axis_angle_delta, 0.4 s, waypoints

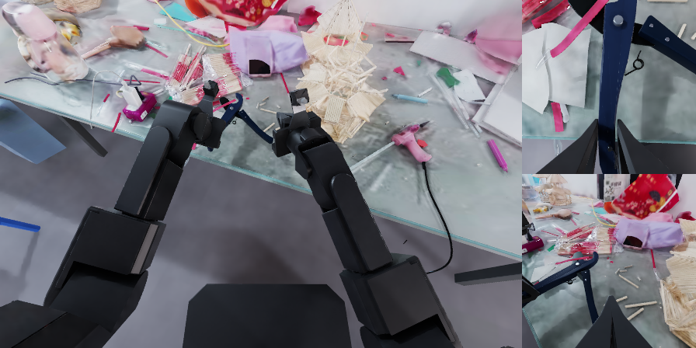R 597 -18 143, 89 38 -25, 40 -92 0, 0. L 604 145 68, 48 -16 -86, -33 -95 0, 18. Base. Camera 217 25 537, 50 0 -87, 0 -100 0

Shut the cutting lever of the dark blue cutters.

right position: 2.5 0.1 -4.3; rotation: 0.20 -0.02 -0.98 5.2
left rotation: -0.36 -0.41 0.84 0.1; gripper: 0.0
base: 0.0 0.0 0.0
